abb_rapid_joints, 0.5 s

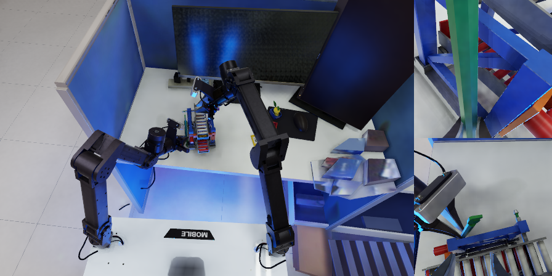R joints 20 133 144 -74 -41 -55, 449 -8 226, 6 71 -71, 100 -9 -1, 26. L joints -27 111 46 40 13 -6, 416 52 65, 68 -59 -44, -57 -80 19, 10. Camera -171 -44 946, 56 0 -83, 4 -100 3
T_ROB_R: MoveAbsJ [20.2,133.3,143.6,-74.3,-41.5,-54.9], vmax, fine, tool0;
T_ROB_R: g_MoveTo 25.9;
T_ROB_L: MoveAbsJ [-27.3,110.6,45.6,40.4,13.3,-5.5], vmax, fine, tool0;
T_ROB_L: g_MoveTo 10.3;

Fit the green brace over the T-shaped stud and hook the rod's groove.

T_ROB_R: g_MoveTo 26.1;
T_ROB_L: MoveAbsJ [-23.8,111.3,58.2,16.0,21.2,-12.2], vmax, fine, tool0;
T_ROB_L: g_MoveTo 0.0;
